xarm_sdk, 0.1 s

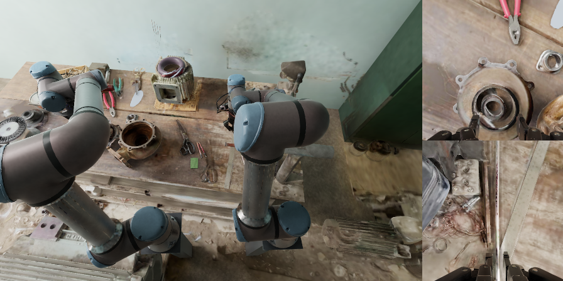R 478 -105 27, -26 -5 -97, -16 99 0, 15. L 480 604 170, -2 -6 -100, 26 -96 5, 51. Camera -160 26 1009, 52 0 -85, -3 -100 -2
right.set_servo_cartesian([478.1, -105.0, 27.2, -179.7, -15.1, -170.9])
right.set_gripper_position(148)
left.set_servo_cartesian([480.0, 604.0, 170.1, 176.8, 2.0, 15.1])
left.set_gripper_position(492)

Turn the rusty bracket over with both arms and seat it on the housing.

right.set_servo_cartesian([492.6, -91.5, 102.0, -179.7, -15.0, -170.9])
right.set_gripper_position(218)
left.set_servo_cartesian([480.0, 603.9, 170.1, 176.9, 2.0, 15.1])
left.set_gripper_position(487)
